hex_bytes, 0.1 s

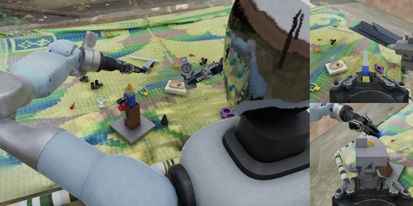R 122 620 818, -87 46 -16, 9 47 88, 43. L -49 617 884, 77 48 42, 58 -25 -77, 15. Camera 883, 0 66 75, 100 0 0

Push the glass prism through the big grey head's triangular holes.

8278047F98047EA7D4FFF7FE82B8057D37ED81DFFF
